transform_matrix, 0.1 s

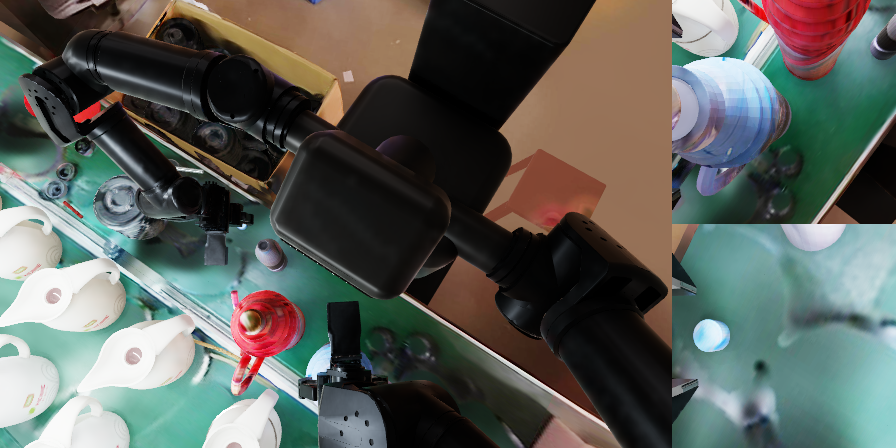R 102 -350 67, -12 -7 -99, 53 -85 0, 64. L 258 94 366, 1 -2 -100, -58 81 -3, 100. Camera 192 37 1076, -22 -15 -96, -56 83 0
right matrix: 0.842 0.525 -0.121 0.102 0.520 -0.851 -0.073 -0.350 -0.142 -0.001 -0.990 0.067; gripper: 0.064
left matrix: -0.814 -0.581 0.014 0.258 -0.581 0.814 -0.021 0.094 0.001 -0.025 -1.000 0.366; gripper: 0.100

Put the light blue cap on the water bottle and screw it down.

right matrix: 0.854 0.520 -0.008 0.098 0.520 -0.854 0.000 -0.351 -0.007 -0.005 -1.000 0.083
left matrix: -0.814 -0.580 0.014 0.258 -0.580 0.814 -0.022 0.094 0.001 -0.026 -1.000 0.366
